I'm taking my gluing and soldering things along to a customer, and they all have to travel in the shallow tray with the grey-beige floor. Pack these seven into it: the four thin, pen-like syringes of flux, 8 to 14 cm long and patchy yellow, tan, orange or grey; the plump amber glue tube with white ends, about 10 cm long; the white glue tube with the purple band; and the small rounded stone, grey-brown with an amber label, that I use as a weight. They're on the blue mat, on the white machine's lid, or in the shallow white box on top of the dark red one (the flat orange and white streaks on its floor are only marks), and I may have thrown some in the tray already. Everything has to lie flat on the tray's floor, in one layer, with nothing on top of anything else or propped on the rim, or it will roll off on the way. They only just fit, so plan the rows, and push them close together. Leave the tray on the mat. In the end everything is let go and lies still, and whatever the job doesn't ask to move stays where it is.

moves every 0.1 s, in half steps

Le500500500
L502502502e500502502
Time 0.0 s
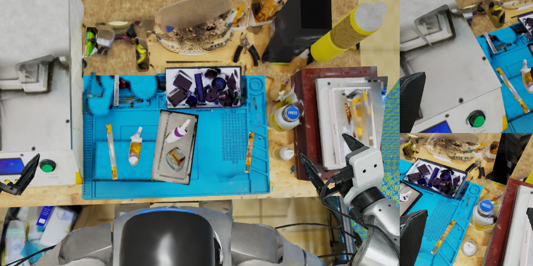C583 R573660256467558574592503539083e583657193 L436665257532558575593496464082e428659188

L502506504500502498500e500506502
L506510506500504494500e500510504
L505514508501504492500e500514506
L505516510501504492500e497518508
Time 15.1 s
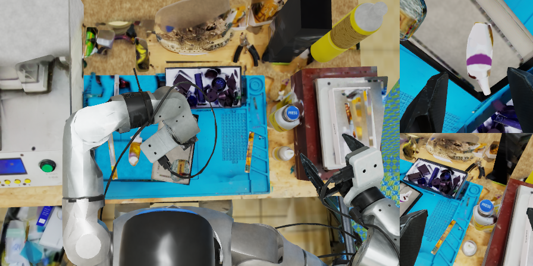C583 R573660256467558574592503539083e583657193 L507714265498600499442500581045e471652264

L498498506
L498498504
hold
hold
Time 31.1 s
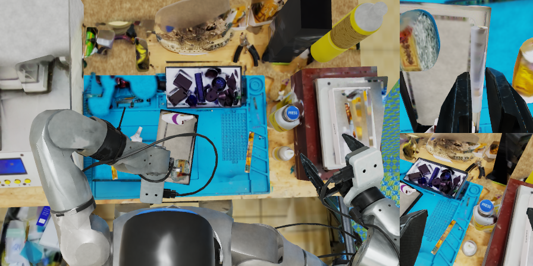C583 R573660256467558574592503539083e583657193 L494717248499600499401499512010e462639261

hold
hold
hold
L500508500
L500516500
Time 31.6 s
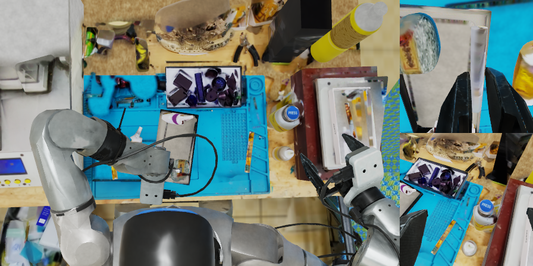C583 R573660256467558574592503539083e583657193 L494717248499600499401499511010e462639261

L500520502
L500520504502498500491
L502518504
L502516504
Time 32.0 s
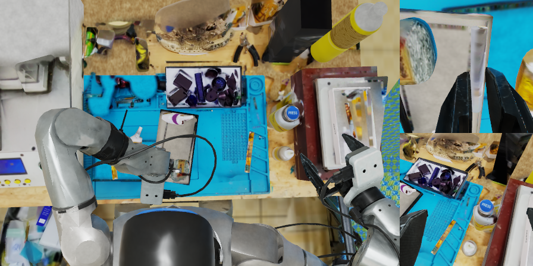C583 R573660256467558574592503539083e583657193 L494721247498600499401499511010e463642262

L502516506
L500512504
L500508504
L500504502
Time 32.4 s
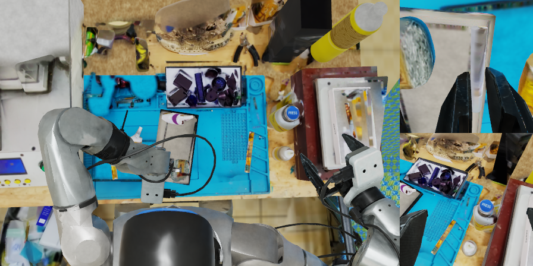C583 R573660256467558574592503539083e583657193 L494722247498600499401499511010e463644262

hold
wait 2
L500500502502500498514
hold
hold
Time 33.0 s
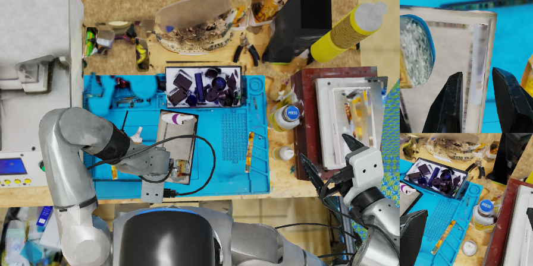C583 R573660256467558574592503539083e583657193 L494723248499600500401499511021e463644262

L500500500500500500492
L500500500500500500491
L500500500500500500495
hold
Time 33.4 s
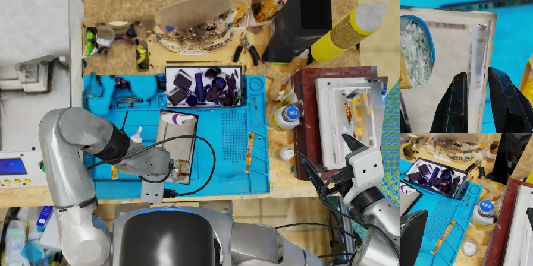C583 R573660256467558574592503539083e583657193 L494723248499600500401499511014e463643262

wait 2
L500488500
L500474500
L484458503502496500500
L466450504504492500500
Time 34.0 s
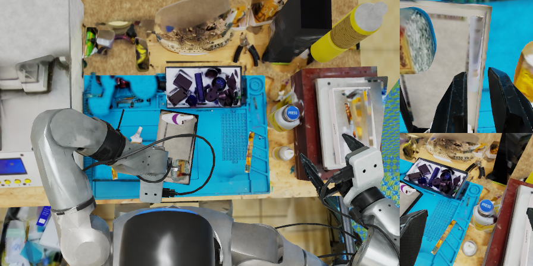C583 R573660256467558574592503539083e583657193 L493718249500600502400500509014e459640260

L427462511512482501507
L399478513516478501507
L391490514518476503508
L397494515516478503505
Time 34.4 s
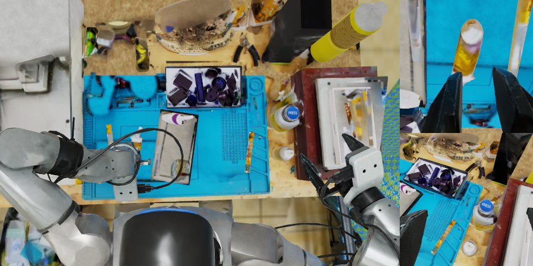C583 R573660256467558574592503539083e583657193 L476713253499599512400500493023e444634251

L417498508510484505505e417510426
L434500503508490505500e429520431
L462502499504498504500
L484500503
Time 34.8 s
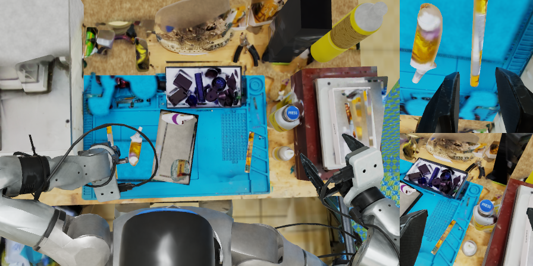C583 R573660256467558574592503539083e583657193 L467712253498599516401501486026e433635240

L494502500
hold
hold
L496520502
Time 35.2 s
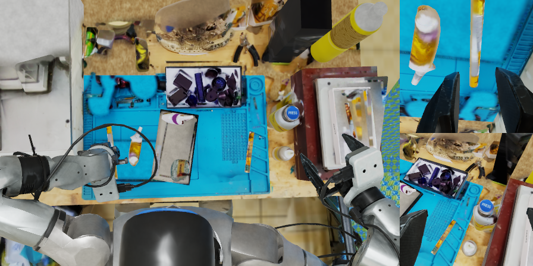C583 R573660256467558574592503539083e583657193 L467713253497599516401500487026e433636241

L498540502
L498552504
L499550508504500498500e497550518
L499538510e490548505
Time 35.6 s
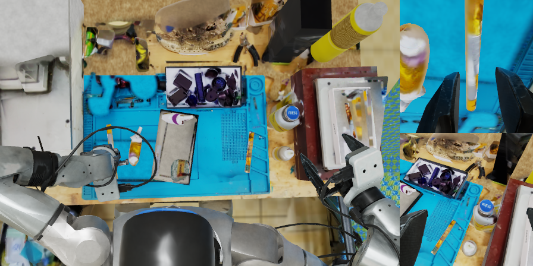C583 R573660256467558574592503539083e583657193 L466722252497599514401499487026e434642245

L503526512506502498500
L503514514506502500500
L502512506
L502506502502500498491e492516493
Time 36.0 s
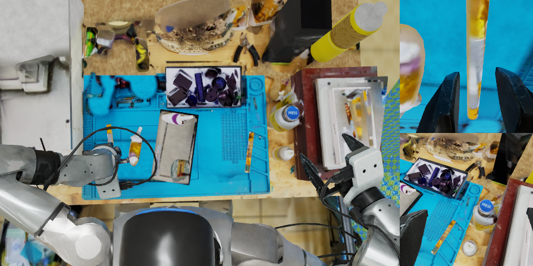C583 R573660256467558574592503539083e583657193 L466725253497599516401499487026e434646246

L502502500502500498491e491512491
L502500500500502500494
L504498502
hold
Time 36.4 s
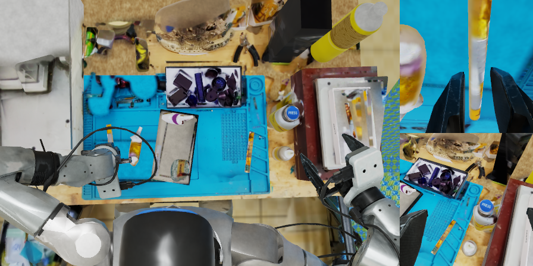C583 R573660256467558574592503539083e583657193 L466725254497599517401499488018e433647245

hold
L500500498500498500489
L500500498500500500489
L500500498500500500495
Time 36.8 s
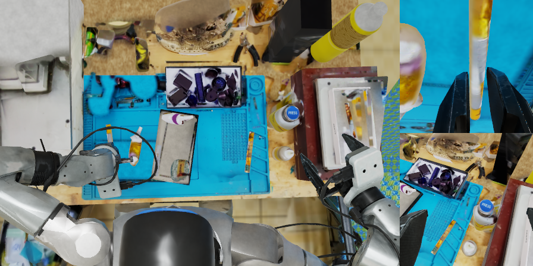C583 R573660256467558574592503539083e583657193 L466725254497599517401499488012e433647245

hold
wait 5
L500486500
L500472500
L502452500
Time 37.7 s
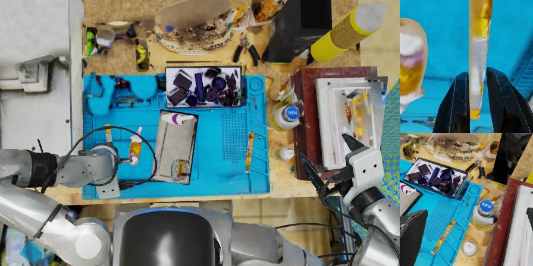C583 R573660256467558574592503539083e583657193 L466722254497598518401499488012e432645244

L504440498
L540448495498510500490e509484509
L577462491496518500490e542500555
L613486494496526498490
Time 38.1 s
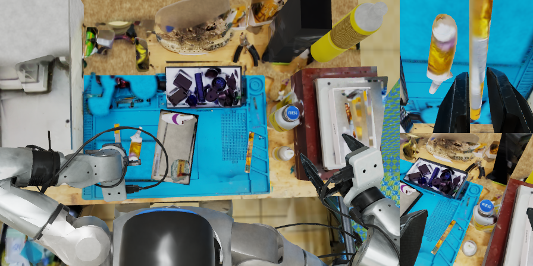C583 R573660256467558574592503539083e583657193 L472715253498599516400499494012e434642245

L628496503500526498490
L624506505500522498490
L615504512504518498490
L589502514504512498490
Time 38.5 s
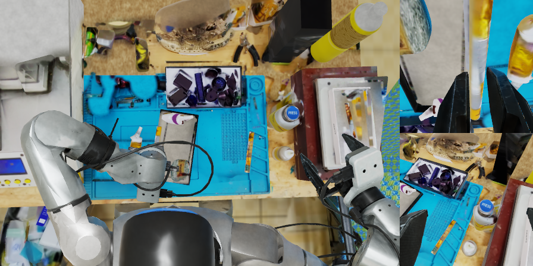C583 R573660256467558574592503539083e583657193 L495716252501599515401499515012e456648261

L571500511502510498490
L539498511
L520496507
L507496509
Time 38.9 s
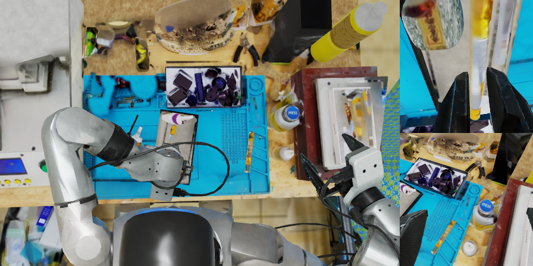C583 R573660256467558574592503539083e583657193 L501716253501599515402499518012e463649263

L506496506
L506496506
L506496504
L506498504
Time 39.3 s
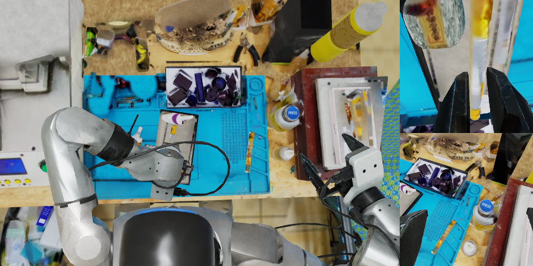C583 R573660256467558574592503539083e583657193 L502716253502599516402499518012e463649263

L504498504
L502498502
hold
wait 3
L500514502502498500490
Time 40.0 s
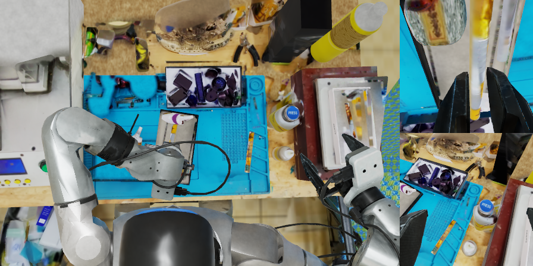C583 R573660256467558574592503539083e583657193 L502716254502599516402499517012e463649263

L500526502
L498530502502498498490
L500528504
L500524502
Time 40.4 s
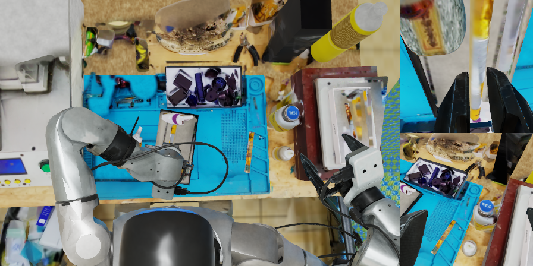C583 R573660256467558574592503539083e583657193 L502719254502599517401499517012e464651263

L498522502
L498520502
L498520500
L500520500
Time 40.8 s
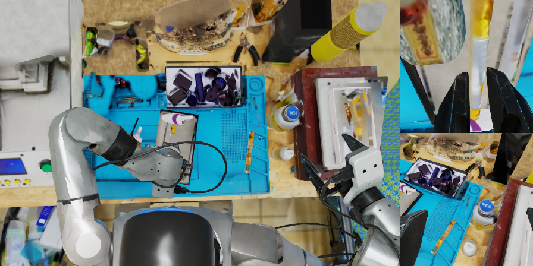C583 R573660256467558574592503539083e583657193 L502722254502598517401499516012e464653263

L498516500
L498510500
L498506498
L500504498
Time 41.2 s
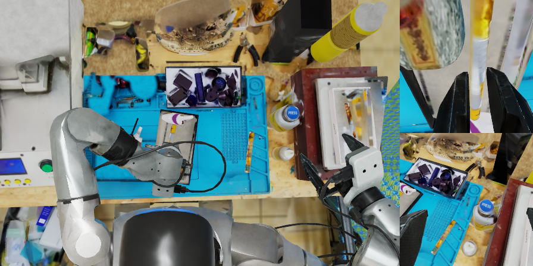C583 R573660256467558574592503539083e583657193 L502724254502598518401499516012e464654263

L500504498
hold
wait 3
L500500496
L500500496
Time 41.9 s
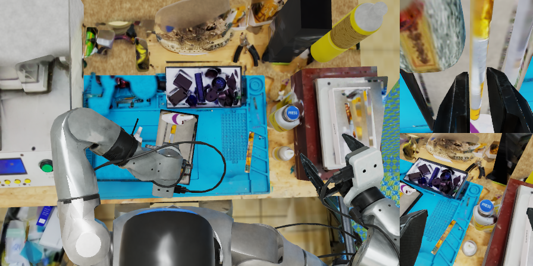C583 R573660256467558574592503539083e583657193 L502724254502598517401499516012e464655263

L500500496
L500500496
hold
hold
hold
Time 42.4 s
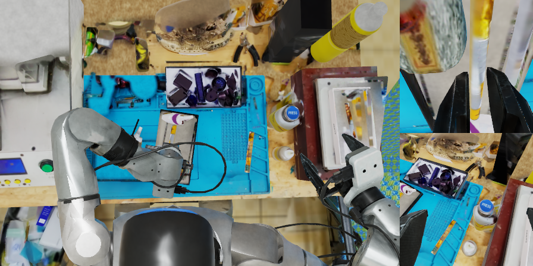C583 R573660256467558574592503539083e583657193 L502724254502598518401499516012e465655263

hold
hold
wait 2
L500500500500498500514
L500500500500498500512
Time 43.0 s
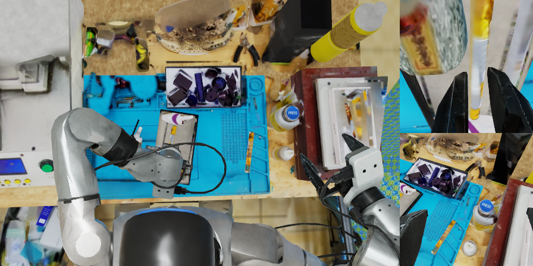C583 R573660256467558574592503539083e583657193 L502724254502598517401500516018e465655263

L500500500500500500509
hold
hold
hold
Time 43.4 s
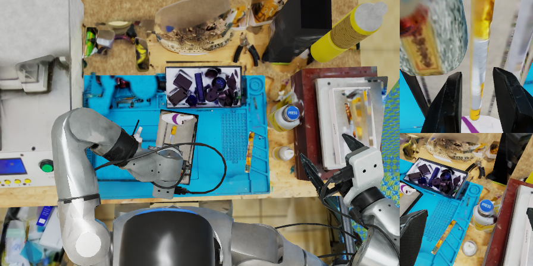C583 R573660256467558574592503539083e583657193 L502724253502598517401500516022e464655263

L500484500
L500468500
L476444504498500500500
L449430508496498502500
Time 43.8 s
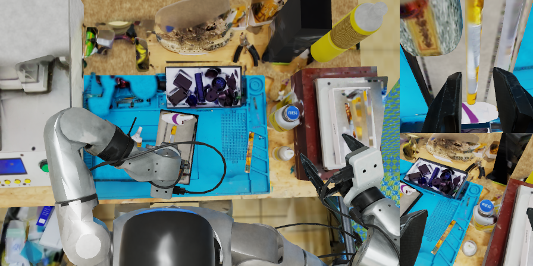C583 R573660256467558574592503539083e583657193 L499718255502598518401500515022e460650261

L409424510492500501500
L391428506488502501500
L377432503486504501500
L376436499484508503500
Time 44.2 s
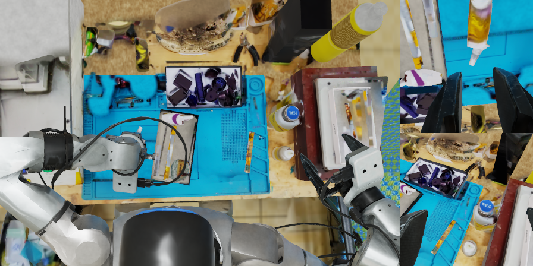C583 R573660256467558574592503539083e583657193 L482706258502599516401500512022e440638250

L374440499482508505500
L373438503482506503500
L367446504482506503500
L363452510484502501500
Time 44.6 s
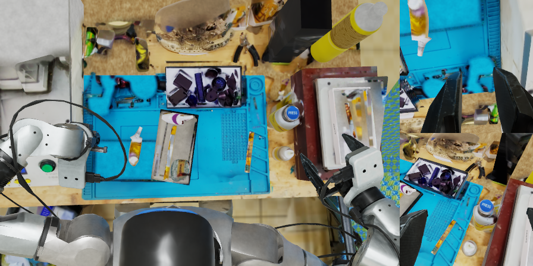C583 R573660256467558574592503539083e583657193 L460694260501600508401500514022e428636231

L367472510486502501500
L375486513488500501500
L407494511492500501500
L437494508
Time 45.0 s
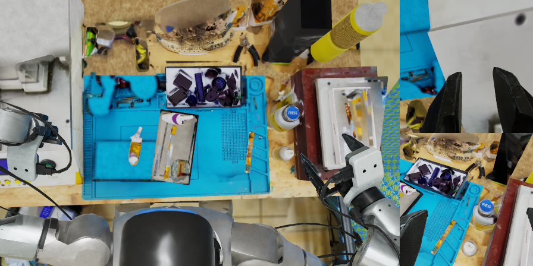C583 R573660256467558574592503539083e583657193 L439690263501600503401500517022e428635230

L450500500494496504500
L454514493490494503500
L470506498494496504500
L484500501
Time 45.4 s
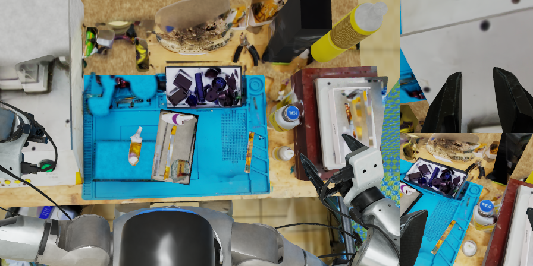C583 R573660256467558574592503539083e583657193 L433691262499600499401500516022e429632230

L496498502
L498498504
L500498504
L500498504
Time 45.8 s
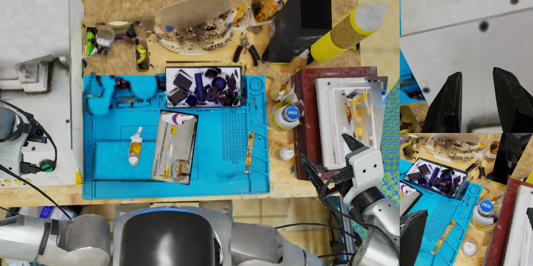C583 R573660256467558574592503539083e583657193 L433691262499600499401499516022e429632230

hold
hold
hold
hold
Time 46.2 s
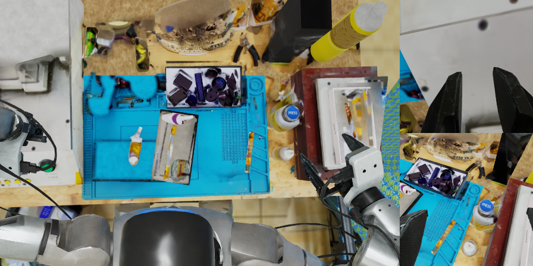C583 R573660256467558574592503539083e583657193 L433691263499600499401499515022e429632230

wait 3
Re500500500
R498502502500498502500e502500502
R496502506500496504500e502502506
R491504509500494506500e503504510
R489506513497492508500e505504514
R485508517497490508500e507504519
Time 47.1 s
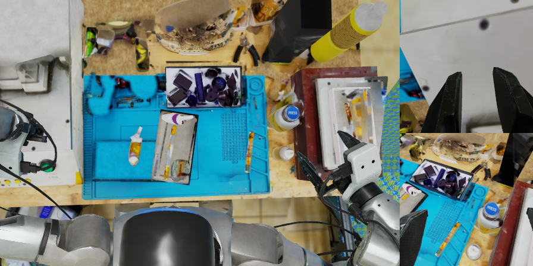C583 R571661258461557572590507543083e584657195 L433691263500600499401500515022e429632230

R482510521497488510500e506504523
R482512523497488510500e506506525
R480514525495486512500e508504527
R478516524493486510500e508504531
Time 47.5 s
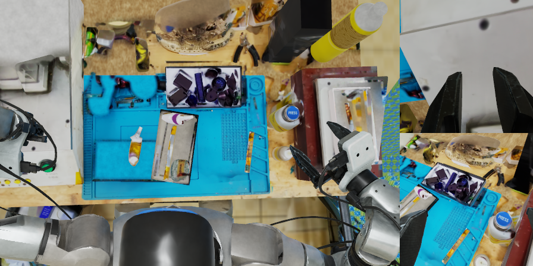C583 R567662262452556568586514550083e585658199 L433691263500600499401500515022e429632230

R476516526493486510500e508502533
R472518528491484509500e508502535
R472520530489482509500e507498537
R470520530489482509500e505498538
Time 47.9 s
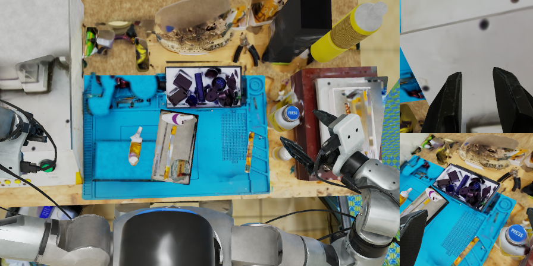C583 R562665267442555560579521557083e586659206 L433691263500600499401500515022e429632230

R470522528489482507500e505496538
R470522528488484505500e503496540
R470522528488484501500e503490540
R472524528488484499500e501488540
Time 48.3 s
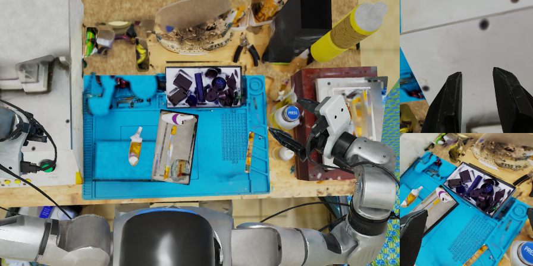C583 R557668272434557549572528564083e587658213 L433691263500600499401500515022e429632230

R476528526486486497500e499486538
R480526525486486495500e499484538
R484528523484488493500e497482538
R488528521485490491500e498480534
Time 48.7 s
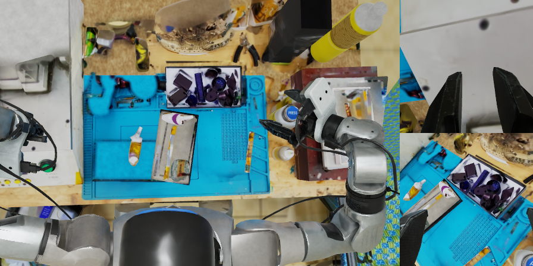C583 R553672276432562539567532567083e587655220 L433691263500600499401500515022e429632230

R494530522487494489500e496476532
R501528520487496487500e496474528
R507528521487498485500e494474526
R515522519489500483500e494472524
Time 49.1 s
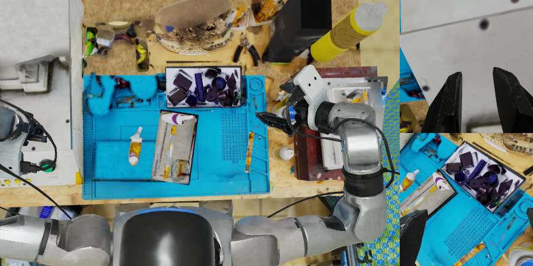C583 R553677280436570532568532566083e586651225 L433691263500600499401500515022e429632230

R525526516487504483500e495472518
R533524514489506481500e493470516
R539520513491508479500e493470512
R545518511491510479500e493472510
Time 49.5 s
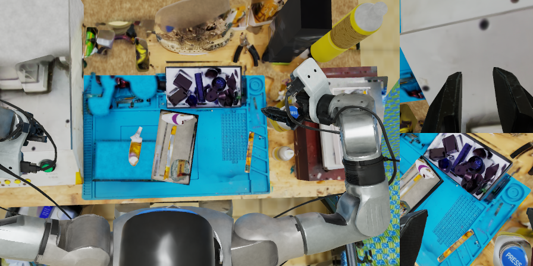C583 R558681282445579528573529562083e585646228 L433691263500600499401500515022e429632230

R551512512493512479500e494472506
R560512508493514479500e494474504
R564508503493516479500e494474500
R568506499495518480500e496476496
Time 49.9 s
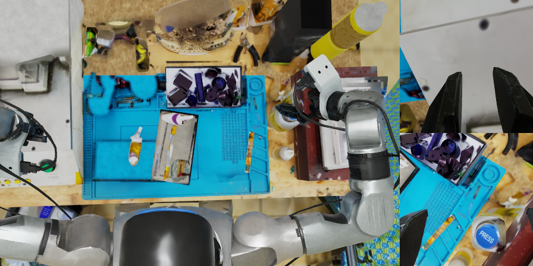C583 R568683283458586529581522554083e584641228 L433691263500600499401500515022e429632230

R570502497495520482500e496478494
R573500495497520482500e497480492
R571498493497520482500e497480492
R571498487497520484500e497482488
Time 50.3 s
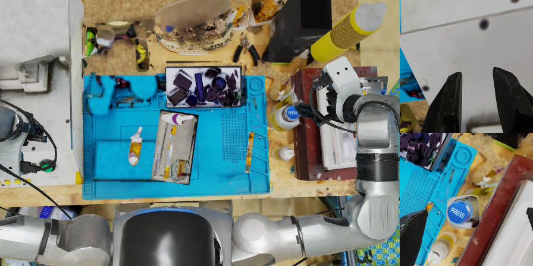C583 R578684282469590530588515545083e583638227 L433691263500600499401500515022e429632230

R569496485499520486500e499484488
R570498479497520486500e499488486
R564496481499518488500e499490488
R557494482501518490500e499490488
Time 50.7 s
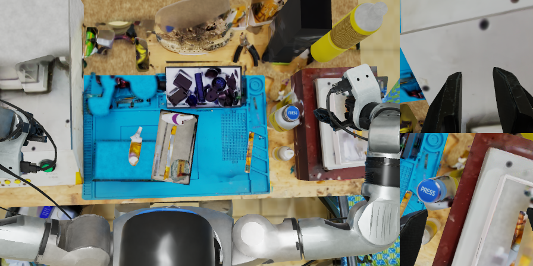C583 R590684278481593531594508533083e583636225 L433691263500600499401500515022e429632230

R556494480501518490500e499492488
R550494480501516492500e499492488
R543496481501514492500e499494490
R541494485501512492500e499494492
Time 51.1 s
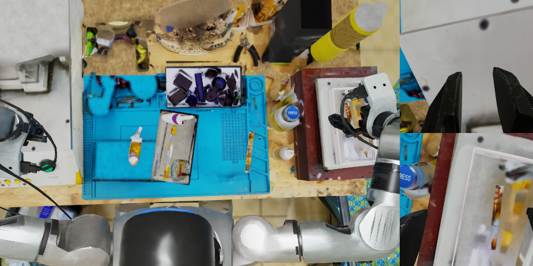C583 R597684275487594531597505525083e583635223 L433691263500600499401500515022e429632230

R535496484500512494500e499496492
R531496486500510496500e500496494
R523496490502508496500e500498494
R516494495502506496500e500498496
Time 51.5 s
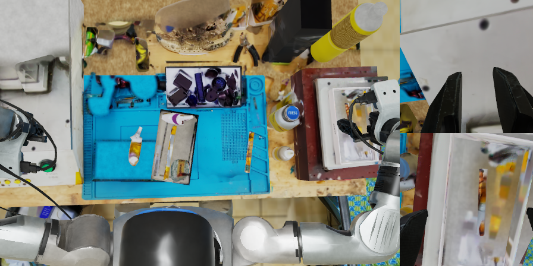C583 R603684271492595531598502519083e583634222 L433691263500600499401500515022e429632230

R510494499e500498498
R504494504e500498500
R502494504
R502494506
